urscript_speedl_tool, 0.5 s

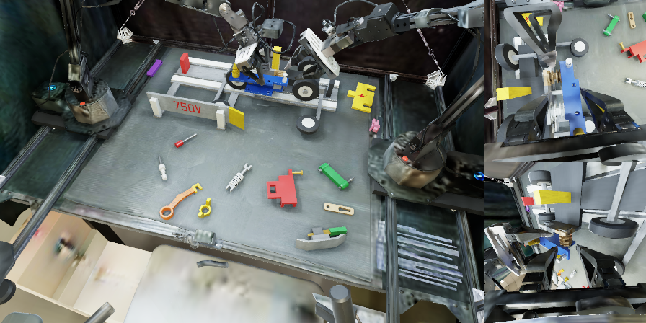R 142 565 738, -67 71 20, 68 70 -19, 38. L 61 572 735, 53 83 -14, -27 1 -96, 59. Camera 708, -1 81 59, 100 1 0

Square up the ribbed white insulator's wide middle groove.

speedl(in_tool([0.000, 0.000, 0.000, 0.00, 0.00, 0.00]), a=5) # right
rq_move(92) # right
speedl(in_tool([0.002, -0.003, -0.068, 0.00, 0.00, 0.00]), a=5) # left
rq_move(0) # left
